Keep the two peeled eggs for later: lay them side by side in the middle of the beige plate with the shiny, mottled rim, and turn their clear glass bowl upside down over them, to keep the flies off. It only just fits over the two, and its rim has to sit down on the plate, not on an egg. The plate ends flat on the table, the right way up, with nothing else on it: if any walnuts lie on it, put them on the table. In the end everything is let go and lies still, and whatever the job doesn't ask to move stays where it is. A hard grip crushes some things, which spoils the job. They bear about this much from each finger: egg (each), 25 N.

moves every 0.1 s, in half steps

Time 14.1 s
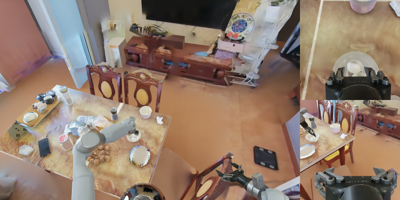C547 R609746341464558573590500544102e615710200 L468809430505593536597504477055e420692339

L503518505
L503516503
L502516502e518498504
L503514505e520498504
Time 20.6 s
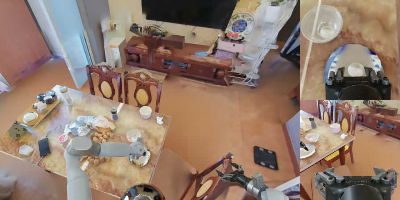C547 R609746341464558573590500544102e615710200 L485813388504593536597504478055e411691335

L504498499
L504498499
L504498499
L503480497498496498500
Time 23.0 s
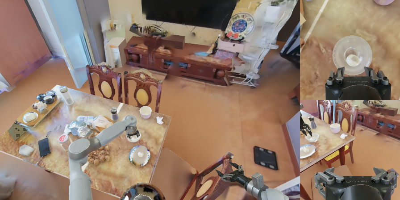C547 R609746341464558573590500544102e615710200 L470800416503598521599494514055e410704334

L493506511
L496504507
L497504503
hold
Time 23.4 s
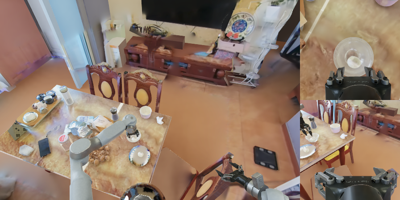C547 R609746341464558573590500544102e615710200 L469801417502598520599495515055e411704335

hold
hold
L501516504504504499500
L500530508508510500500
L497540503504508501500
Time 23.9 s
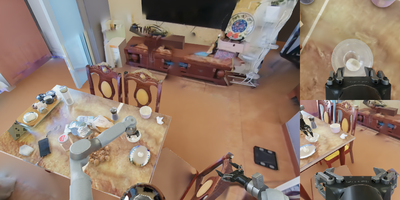C547 R609746341464558573590500544102e615710200 L470804418504597524599494510055e411706334

L495538503502504500500
L496530507
L497526505502502502500
L497518503
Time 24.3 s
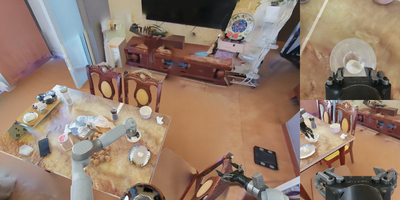C547 R609746341464558573590500544102e615710200 L470810420503597525600494508055e412708335

L498516502
L497514503
L498516502
L498514502e507490504
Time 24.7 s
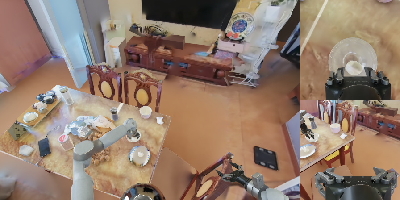C547 R609746341464558573590500544102e615710200 L470813420504597525600494508055e413709335

L498514502e509488506
L495508505
L495504503500500500495
L498502502500500500495
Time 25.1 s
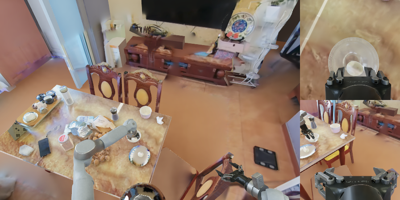C547 R609746341464558573590500544102e615710200 L470814420504597525600494508053e415708335

L498500502500500500490
L498500502500500500490
L498500502500500500490
L498500500500500500491
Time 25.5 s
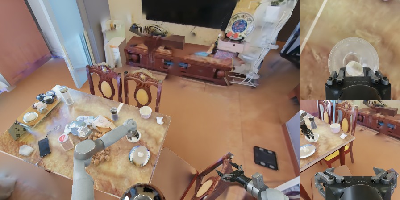C547 R609746341464558573590500544102e615710200 L470814420504597525600494508045e415708335

L498502500500500500492
L498502500500500500495
L498500500500500500505
hold
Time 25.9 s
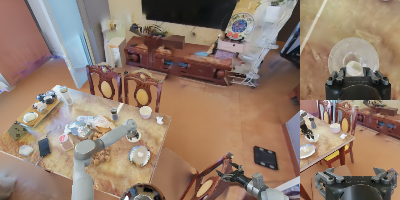C547 R609746341464558573590500544102e615710200 L470814420504597525600494508044e414708335

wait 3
L498480502
L499458504
L502422502
L508396500
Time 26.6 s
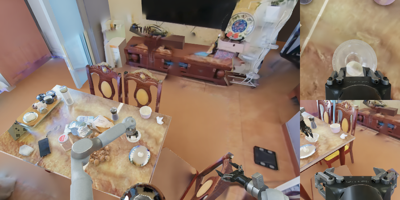C547 R609746341464558573590500544102e615710200 L468804420503597524599495509044e411704335

L517416477
L526448450502504498500
L528472432500506500500e463504481
L530482431500506500500e467516482
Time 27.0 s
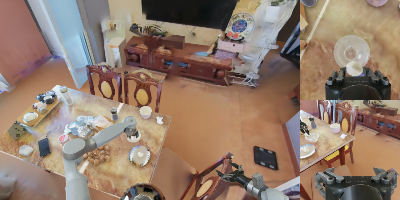C547 R609746341464558573590500544102e615710200 L471794411503597525600495507044e405700332

L536494430500506498500
L533506426498508498500
L523502452498506498500
L517504451
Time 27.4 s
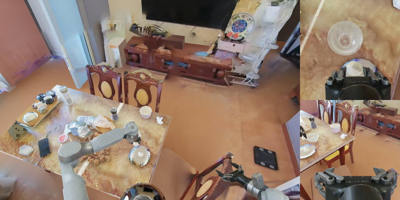C547 R609746341464558573590500544102e615710200 L476795399505597525600494504044e400702329

L520506441500504500500e481522485
L527508426500508500500e481526483
L524502450
L518506459
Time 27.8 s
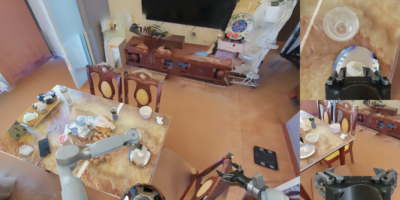C547 R609746341464558573590500544102e615710200 L479797387505597524600494501044e397705327

L511512459
L512516456
L510514463500504500500
L506510473
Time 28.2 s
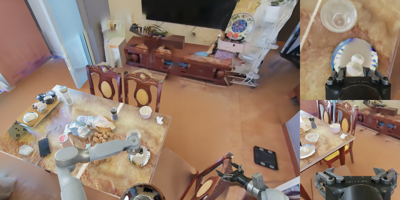C547 R609746341464558573590500544102e615710200 L481799380506597525600494500044e395706326

L506506483
L503508488
L502510492
L500512490
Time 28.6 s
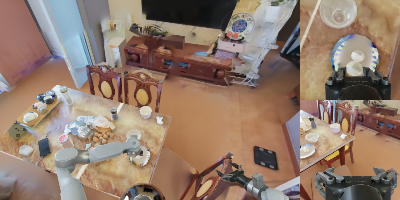C547 R609746341464558573590500544102e615710200 L481801378505597525600494500044e395707325

L502510492
L502510492
L502510492
L501508494
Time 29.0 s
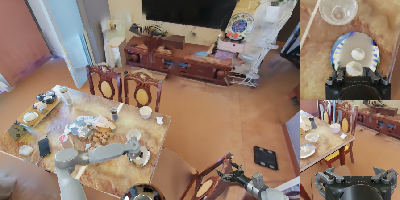C547 R609746341464558573590500544102e615710200 L481804376505597525600494500044e395708325

L502504498
hold
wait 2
L503516505
L504530509
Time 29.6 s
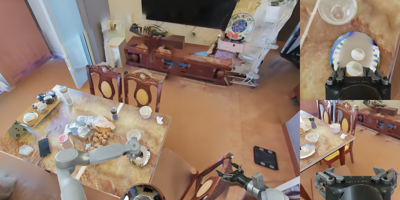C547 R609746341464558573590500544102e615710200 L481806377506597525600494500044e395709325

L501530504
L501522504
L503520507
L503520505
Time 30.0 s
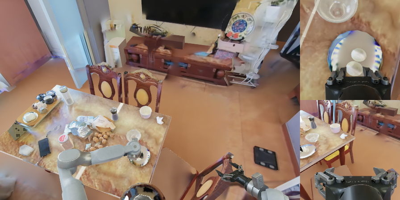C547 R609746341464558573590500544102e615710200 L481811377506597525600494500044e396712325

L501516504e505518497
L503514505e503518497
L503508503
L504502509
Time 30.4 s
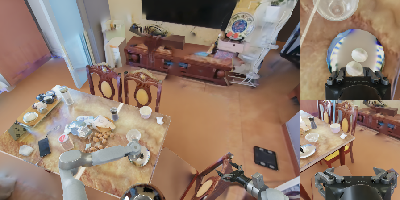C547 R609746341464558573590500544102e615710200 L481814378505597524600494500044e397714325

L506500512
L507500514
L506498510500500498514
L503498505500500498512
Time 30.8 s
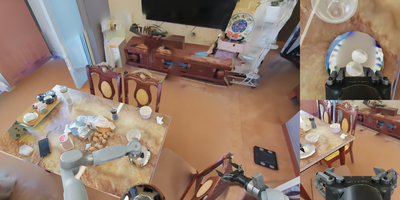C547 R609746341464558573590500544102e615710200 L482814380506597525600494500050e398715326

L502498500500500500508
hold
hold
hold
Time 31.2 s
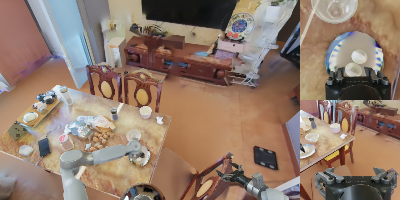C547 R609746341464558573590500544102e615710200 L482814380506597525600494500055e397714325

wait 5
L498482498503502495500
L499464496509502490500
L482444480515504481505
L474430461520506476505
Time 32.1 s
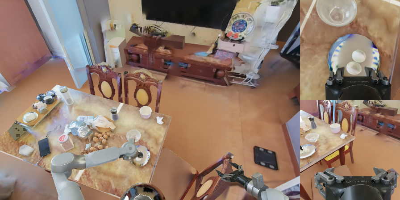C547 R609746341464558573590500544102e615710200 L479806378515594532599485498057e388712318

L467448454517506479518
L481470457512506484516e437502426
L481484465507504489510e453506438
L486488472507504489500
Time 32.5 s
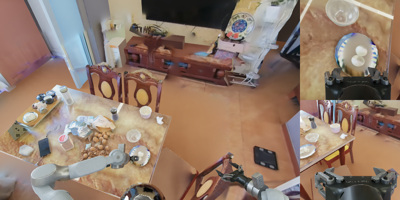C547 R609746341464558573590500544102e615710200 L473800371526588539597475493074e375711304

L488488481506502491500
L491494484
L496494489503502497500
L494496490
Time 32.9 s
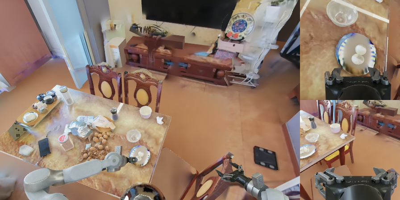C547 R609746341464558573590500544102e615710200 L472798368529586541596472492074e371710298

L491498488503500497500
L494496488503500495500
L493498486
L492498488503502497500
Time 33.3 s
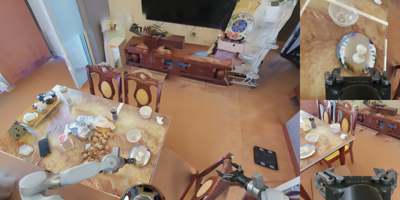C547 R609746341464558573590500544102e615710200 L470797367531585543595470491074e368709294

L496500491
L495504493
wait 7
R500500502e503498503
R499502512500498498500e512496511
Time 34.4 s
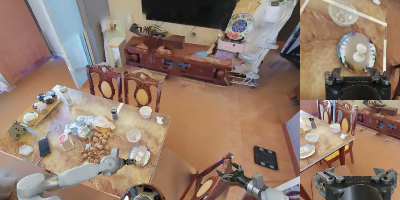C547 R609746341464558573590499544102e616710201 L469797366532584543594469490074e367709292

R497504524498496498500e524492522
R494506537499494496500e535486535
R491510549499494496500e543482547
R487512559497492495500e550478559
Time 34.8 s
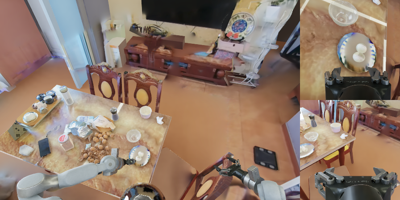C547 R608747350463560571588497548102e623707209 L469797366532584543594469490074e367709292

R480516569497490493500e555474572
R472520578498488491500e559472585
R462524584498488491500e557470599
R452528592498486491500e554470613
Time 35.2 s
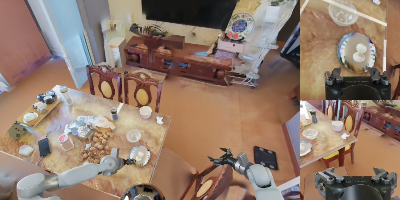C547 R602751366462563568583492555102e634702227 L469797366532584543594469490074e367709292

R441534595496484489500e549470626
R430538599496484489500e541470636
R416542600496484489500e528472646
R404550597496484489500e515476651
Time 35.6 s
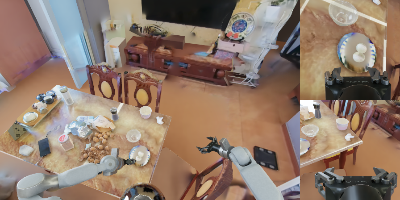C547 R587758387460567563576486563102e641696255 L469797366532584543594469490074e367709292

R391554592499482487500e501480656
R380558586501482488500e486486659
R367560579501482488500e470486659
R359560570501482486500e456490658
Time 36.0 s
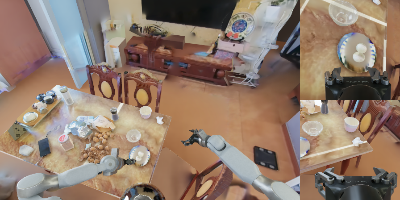C547 R562769405459570558566479572102e637693287 L469797366532584543594469490074e367709292

R349562560501482488500e441498653
R344566547501482488500e428502644
R342564536503482488500e416506635
R339560523505480489500e409510621
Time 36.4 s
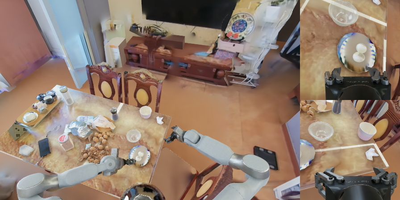C547 R530781414458572555555472579102e623693315 L469797366532584543594469490074e367709292

R340558511506482491500e401512609
R342554501506484493500e398514596
R350550491506484491500e397516583
R358544486506484493500e398518569
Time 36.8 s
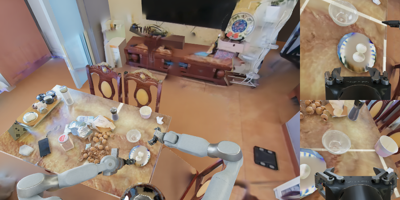C547 R499791414456572553544465583102e603696334 L469797366532584543594469490074e367709292

R365538480505486495500e403518558
R380532477507488495500e410516545
R393526474507488497500e420514535
R412522474505490497500e431512525
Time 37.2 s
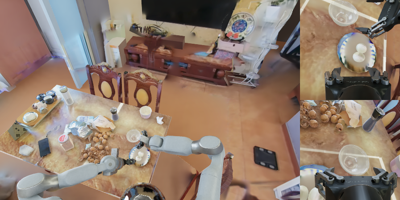C547 R475797410453571553535460585102e585699343 L469797366532584543594469490074e367709292

R431518478505494497500e445510518
R450512485e460508513
R474510490500498500500e478504507
R492504498e491500502
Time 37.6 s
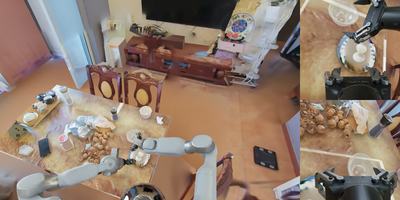C547 R466799407452570553533459585102e578700345 L469797366532584543594469490074e367709292

hold
hold
hold
hold
R493514503500500500460
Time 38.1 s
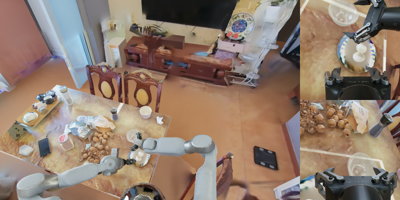C547 R466799407452570553533459585098e577700346 L469797366532584543594469490074e367709292

R487526505500500500460
R487536505500500498460e461498510
R488534508500500498460e461492510
R491524512502498498468
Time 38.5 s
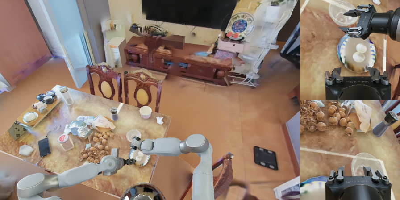C547 R463805408452570553533458585043e571701347 L469797366532584543594469490074e367709292

R495520511502500500480
R497520505500500500493
R496516501e479494503
R495512503e478488505
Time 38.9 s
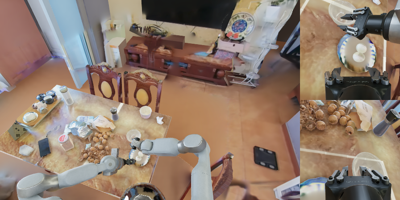C547 R462808409451570553533459585030e568701347 L469797366532584543594469490074e367709292

R499510506
R498508508
R499510506
R496512501
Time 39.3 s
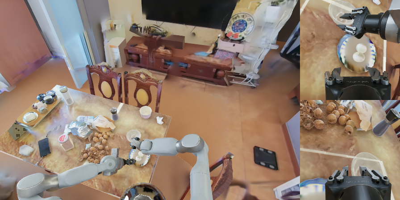C547 R461809411452569553533458585030e566701348 L469797366532584543594469490074e367709292

R498508500498500500469
R498504498500500500469
R500502500500500500480
Re494494501
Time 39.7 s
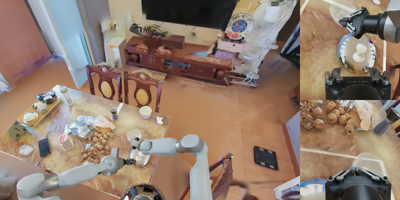C547 R461810411452570553533458585003e565702348 L469797366532584543594469490074e367709292

hold
R501502496
hold
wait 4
R502480500
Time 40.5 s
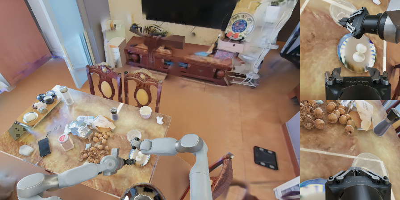C547 R461810410452570553533459585003e565700348 L469797366532584543594469490074e367709292

R502458500
R505438505
R506428508501500504497
R509440506488504516497
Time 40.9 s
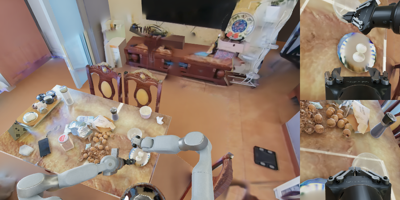C547 R463801409451571551534462586003e570695347 L469797366532584543594469490074e367709292

R509454504478508526497
R514458509477510528497
R514460509477510528497
R514462509477510530497
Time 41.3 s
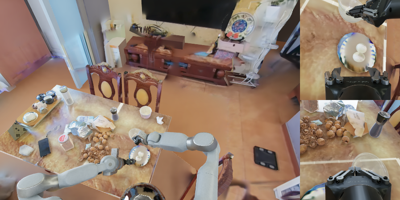C547 R466794408440569541544486589003e580694345 L469797366532584543594469490074e367709292

R518464512477510530497e538492488
R522464513475510529497e531488489
R524464514478508526497
R525464516478510526497
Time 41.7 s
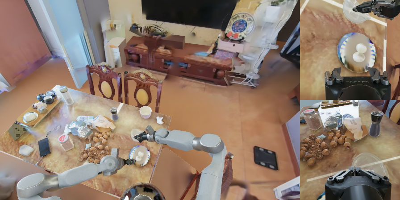C547 R469788408429563531549513586003e587694342 L469797366532584543594469490074e367709292

R520464513477510530497
R520466511477510530497 L503490515506502491500
R522466511475510527497e521498490 L504480528514504483500
R522464511475510527497e514492493 L497476540519502478507
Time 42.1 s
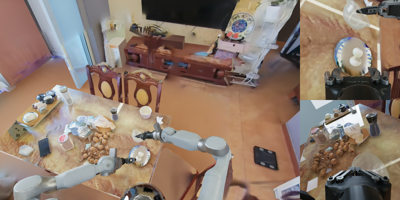C547 R472783407420554525550537579003e593697340 L470795368539579547592463486074e366708289

R522464513478510526497 L500472543520504474507
R526468512477510528497 L498472545520504474508
R523470509477510528497 L495472548520502474505
R523470509475510527497e512502494 L497474549520504474507
